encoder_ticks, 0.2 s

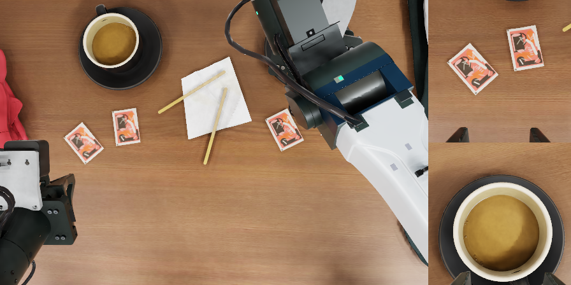R joints 28 117 101 -48 23 35, 464 -70 167, 53 -15 -83, -22 -98 4, 40. L joints 9 58 48 -48 4 8, 260 281 189, 55 1 -84, 2 -100 0, 33. Camera 265 32 718, 10 7 -99, 1 -100 -6
2364,3383,3198,1501,2305,2446,40,2154,2707,2599,1504,2094,2136,33

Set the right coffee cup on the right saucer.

2371,3361,3195,1493,2315,2463,40,2154,2707,2599,1504,2094,2136,34
